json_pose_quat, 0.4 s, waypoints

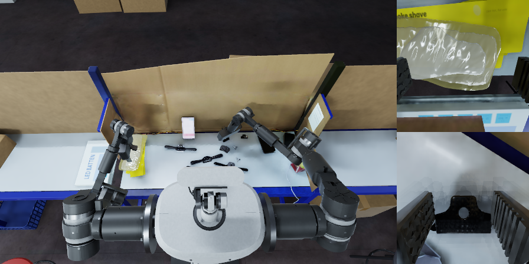R 635 -143 25, 23 13 -96, 50 -87 0, 43. L 474 426 114, -2 1 -100, -100 1 2, 80. Camera -171 21 1281, 56 1 -83, -1 -100 -2
{"right": {"position": [0.635, -0.143, 0.025], "rotation": [0.036, -0.957, -0.255, -0.129], "gripper": 0.043}, "left": {"position": [0.474, 0.426, 0.114], "rotation": [0.002, 0.702, -0.712, -0.009], "gripper": 0.080}}

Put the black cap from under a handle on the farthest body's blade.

{"right": {"position": [0.511, -0.139, 0.065], "rotation": [0.028, -0.979, -0.057, -0.193], "gripper": 0.039}}
